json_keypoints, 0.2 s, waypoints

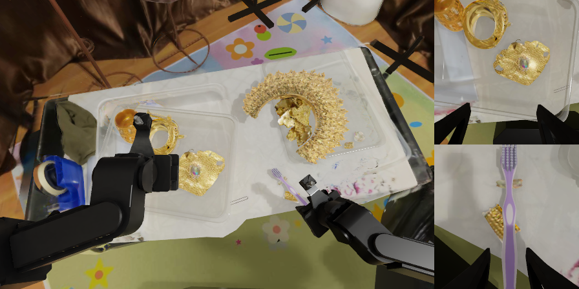R 518 -101 15, 42 33 -85, 63 -78 1, 39. L 543 244 207, 40 -1 -92, -1 -100 0, 72. Base. Camera 352 78 735, 43 7 -90, 3 -100 -6
{"right": {"points": [467.8, -140.5, 116.5, 499.1, -78.5, 14.3, 536.2, -124.4, 14.9]}, "left": {"points": [495.0, 245.3, 317.4, 542.2, 198.5, 207.4, 543.5, 290.5, 207.3]}, "base": [0.0, 0.0, 0.000]}

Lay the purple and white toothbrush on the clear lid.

{"right": {"points": [467.8, -140.5, 116.5, 511.4, -93.7, 14.5, 523.9, -109.3, 14.7]}, "left": {"points": [495.1, 245.5, 317.5, 542.4, 198.6, 207.6, 543.5, 290.4, 207.3]}, "base": [0.0, 0.1, 0.000]}
